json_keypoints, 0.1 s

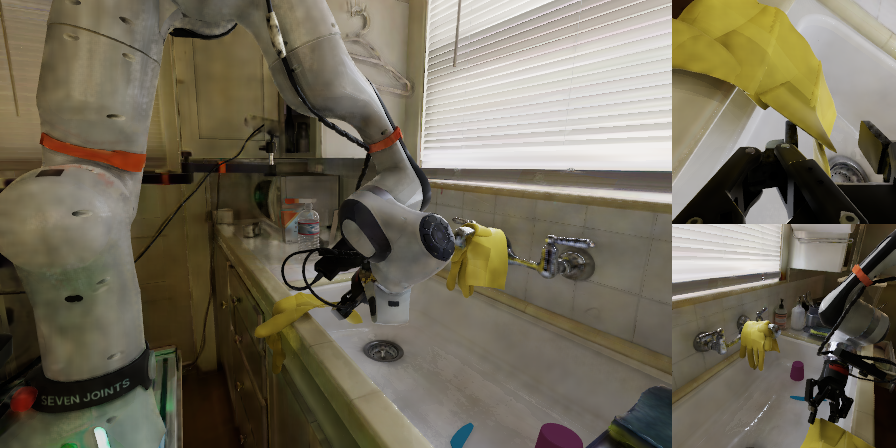R 427 132 205, -3 79 -61, 84 35 42, 47. Camera 108 -502 518, 42 89 -19, 91 -42 0
{"arm": {"points": [431.4, 36.9, 277.6, 399.6, 120.5, 191.0, 455.2, 144.1, 218.8]}}

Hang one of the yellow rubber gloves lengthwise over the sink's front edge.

{"arm": {"points": [439.8, -2.9, 295.9, 403.5, 79.3, 208.2, 465.9, 105.8, 238.5]}}
